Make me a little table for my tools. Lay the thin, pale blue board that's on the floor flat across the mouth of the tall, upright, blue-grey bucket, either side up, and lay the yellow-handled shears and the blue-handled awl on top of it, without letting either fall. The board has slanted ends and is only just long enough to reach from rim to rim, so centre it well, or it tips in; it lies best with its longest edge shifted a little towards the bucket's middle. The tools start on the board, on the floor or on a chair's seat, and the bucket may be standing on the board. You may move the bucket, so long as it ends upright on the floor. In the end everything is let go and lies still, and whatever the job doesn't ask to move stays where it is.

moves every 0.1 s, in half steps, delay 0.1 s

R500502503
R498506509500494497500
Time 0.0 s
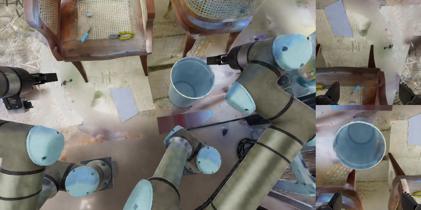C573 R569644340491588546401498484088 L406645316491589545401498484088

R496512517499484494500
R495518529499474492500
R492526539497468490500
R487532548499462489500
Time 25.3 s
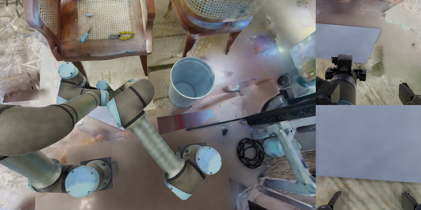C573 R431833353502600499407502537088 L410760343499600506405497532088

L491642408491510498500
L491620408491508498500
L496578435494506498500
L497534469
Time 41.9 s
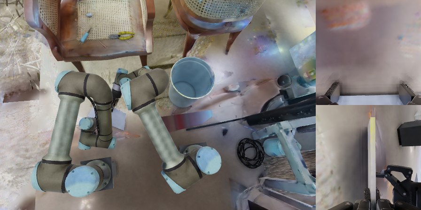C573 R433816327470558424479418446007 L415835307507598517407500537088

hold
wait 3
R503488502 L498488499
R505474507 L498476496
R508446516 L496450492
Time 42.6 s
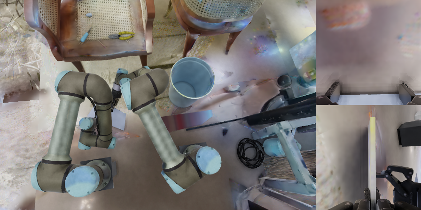C573 R433815327470557424479418447007 L415834307507598517407500537088

R507428526 L494434488
R505446519 L496450492
R503476510 L498478496
hold
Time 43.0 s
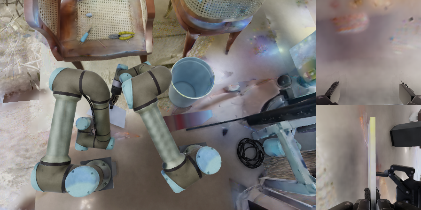C573 R434806330470557424479418447007 L414825306507598517407500537088

hold
R500498503
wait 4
R511496499
R521492496
R529488495499502502493
R519492495
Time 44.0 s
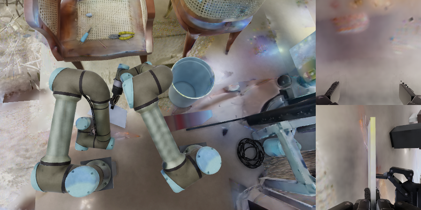C573 R437805330470557424479418447007 L414825306507598517407500537088

R538478494499504502493
R557464489499506502493
R577440490499510502493
R577430490498510503493
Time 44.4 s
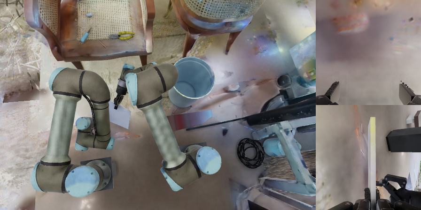C573 R445800329467556424478417448007 L414825306507598517407500537088

R573416495498512503493
R571412498496512502493
R566408504496514502493
R563408507496512502493
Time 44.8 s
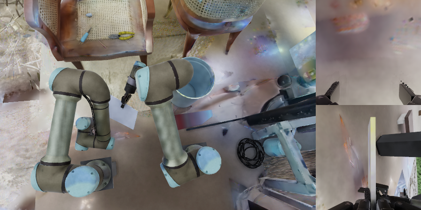C573 R459784328461554426475416451007 L414825306507598517407500537088

R562406511498514503493
R561406513496514505493
R563408517496514505493
R565410518496514505493
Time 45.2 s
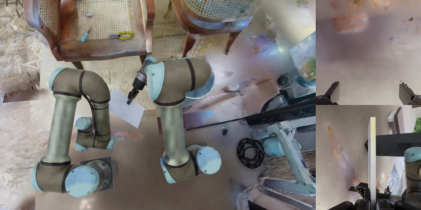C573 R470767330453552429473415455007 L414825306507598517407500537088

R565410521496514502493
R567412522495516503493
R568414526495516503493
R571418526496516505493
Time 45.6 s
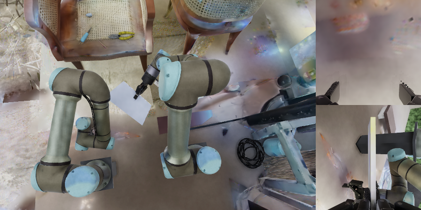C573 R483751334445549432471413460007 L414825306507598517407500537088

R572420529498516503493
R574422529498516503493
R576424533495516503493
R579424532495516503493
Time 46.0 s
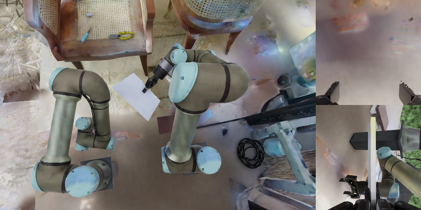C573 R496736339437546437469411465007 L414825306507598517407500537088

R579428535496516505493
R581430536496516505493
R581434539496516505493
R584434539495516503493
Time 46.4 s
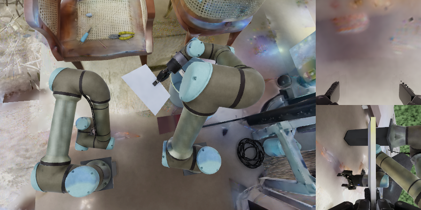C573 R511722346430543443469410471007 L414825306507598517407500537088

R587436539496516505493
R587438539495516503493
R554464525498512503493
R521486512
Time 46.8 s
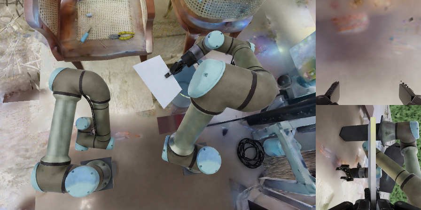C573 R526711353423540449468408477007 L414825306507598517407500537088

hold
hold
hold
R533508519500502500493
R618534561497510500493
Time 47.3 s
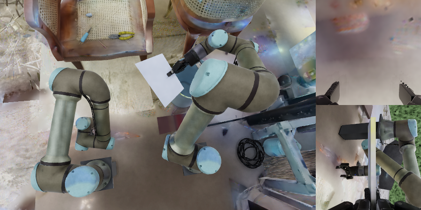C573 R528710354422539451468408477007 L414825306507598517407500537088

R724568597495518503493
R797598596492524507493
R701568553495516503493
R676564523495514503493
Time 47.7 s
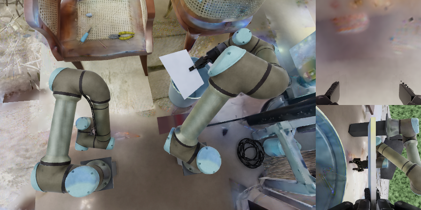C573 R567722369417536458468407483007 L414825306507598517407500537088

R625546507498510503493
R606540505499508504493
R522512497
hold
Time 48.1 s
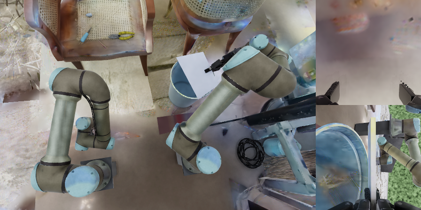C573 R588729371414535463468406486007 L414825306507598517407500537088

hold
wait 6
R498512503
R495522506
R495526509
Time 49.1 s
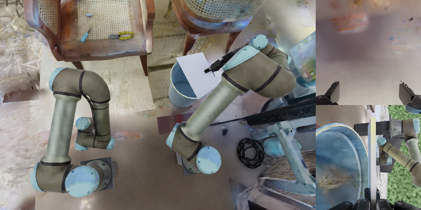C573 R588731371414534463469406486007 L414825306507598517407500537088

R498520506
R499518504
R499514502
R497510500
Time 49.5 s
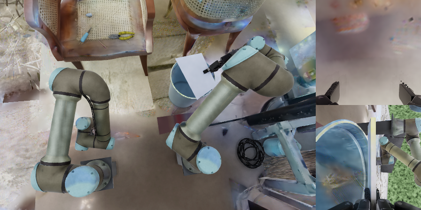C573 R587734372414534463469406486007 L414825306507598517407500537088

R497498498500500497514
R496490499501500496513
R496488499506500487529
R496490499509500479519
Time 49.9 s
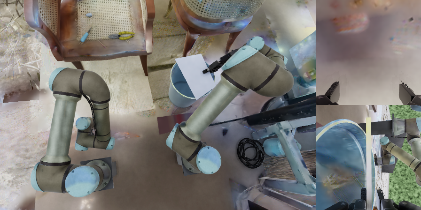C573 R587734372414536463467407486019 L414825306507598517407500537088

R500502500512500472517
R506510502515500468500
R513520506515500466500
R515522507516500464500
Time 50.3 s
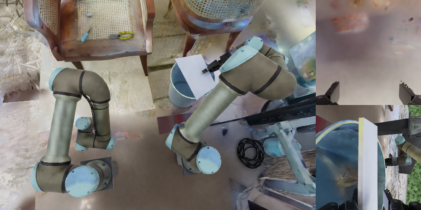C573 R587736372422553466451415479038 L414825306507598517407500537088

R515524507513500467500
R515522507512500472500
R513522506510500477500
R513522506509500482500
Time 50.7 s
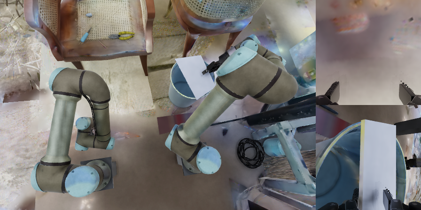C573 R590740373435570471436428472038 L414825306507598517407500537088

R510518503506500487500
R509516505505500491500
R508510503502500494500
R508508503
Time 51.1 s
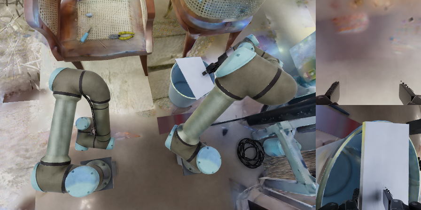C573 R592744374440576474430435470038 L414825306507598517407500537088

R506504502
R505506504
R511494506
R517484508
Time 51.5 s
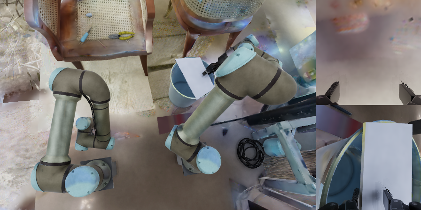C573 R593745375441576474430436469038 L414825306507598517407500537088

R528468512
R534458515
R540446517500502500522
R540442517500502500522
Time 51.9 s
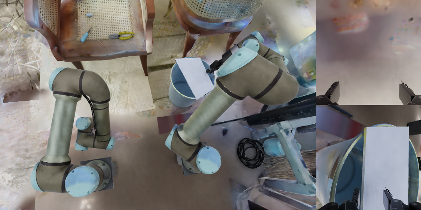C573 R597739377441576474430435470039 L414825306507598517407500537088

R546420519503500500540
R549402521503500500535
R552386521501500498527
R551384523500500500517
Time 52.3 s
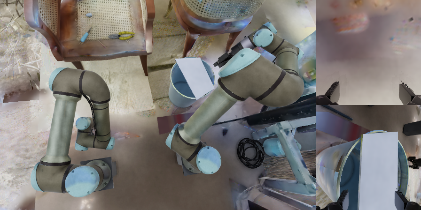C573 R606725380441576474430435470078 L414825306507598517407500537088

R533424513
R515468507
hold
hold
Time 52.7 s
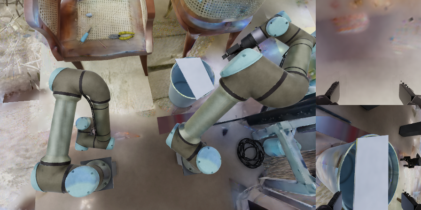C573 R611713382441576474430435469088 L414825306507598517407500537088

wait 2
R501498496501502498500 L499490504
R502494491 L498478509
R501490486500504500500 L498468512
R503488487500504500500 L498468512
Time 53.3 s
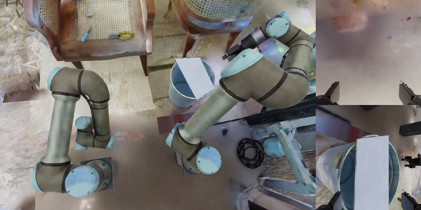C573 R611713382441577475430436470088 L414822307507598517407500537088

R500490487 L498472512
R500488490500504500500 L498472512
R502488488 L501472511
R501488486500506500500 L501470511
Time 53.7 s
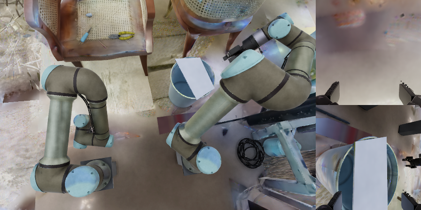C573 R611711379440576476429435472088 L414817309507598517407500537088

R501488486 L503470512
R500488487501504498500 L503468512499502502500
R502488488501504498500 L503468512
R500490487 L500468513
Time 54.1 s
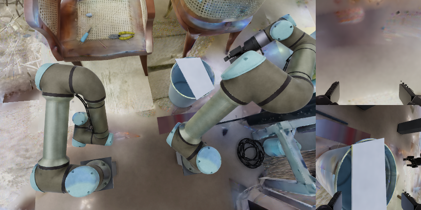C573 R612710377440576477428436473088 L414812311506598516407500538088

R502488488500504500500 L500470513
R502488488 L502468514
R503488487500504500500 L504468514
R501490486500506500500 L504468514
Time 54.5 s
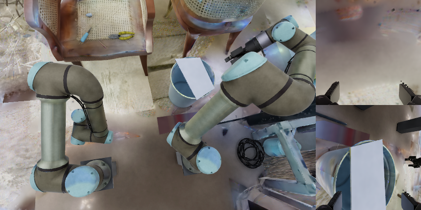C573 R612708375439576478428436475088 L414806313506599516407500538088

R501490486 L503470512497500500500
R502488488 L503470512
R502488488500504500500 L504468514
R502490488 L504472514
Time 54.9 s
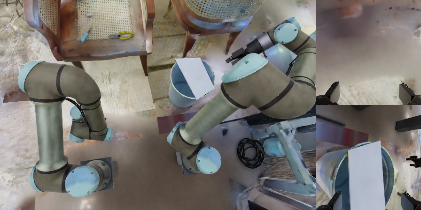C573 R613707372439576480427436477088 L415801315506599515407500538088

R501490486500504500500 L504472514
R502490488501504498500 L503472512
R501488486 L504468514
R503488487501504498500 L503470515
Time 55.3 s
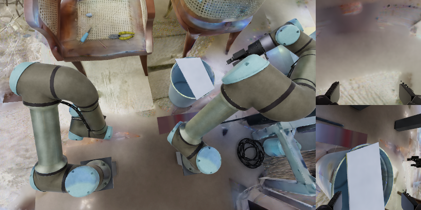C573 R613705370438577481426436479088 L415796317506599515407500538088

R503488487500504500500 L503470515499502502500
R503490487 L503470515
R502490488500504500500 L505468517
R502490488 L506472515
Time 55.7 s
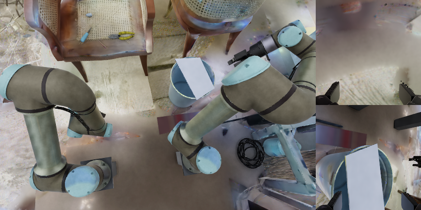C573 R614704368438577483426436480088 L416790320506599514408500539088

R502490488500504500500 L506472515
R503490487502504501500 L503472515
R501488486500506500500 L503470518
R501488486 L503470518497500500500
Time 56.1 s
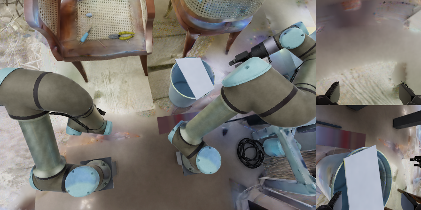C573 R614703366438577484426436482088 L417785322506599514408500539088

R502490488500504500500 L505470517
R503490487 L503470518
R503490487500504500500 L505470517
R503490487 L505472517
